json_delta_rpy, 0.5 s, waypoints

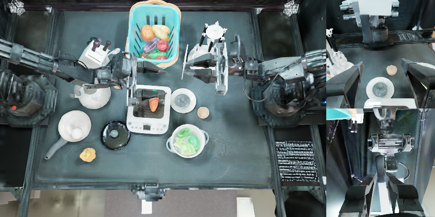R 21 -104 251, 6 100 1, -100 6 5, 14. L -4 -34 197, -2 -99 -11, -100 2 0, 65. Camera -297 -27 865, 30 -1 -95, 0 -100 1

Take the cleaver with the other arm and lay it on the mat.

{"right": {"position": {"x": -19.3, "y": 3.9, "z": -24.2}, "rotation": {"roll": 4.2, "pitch": 1.6, "yaw": 3.4}, "grip": 0.00}, "left": {"rotation": {"roll": 0.1, "pitch": 0.1, "yaw": 0.1}}}
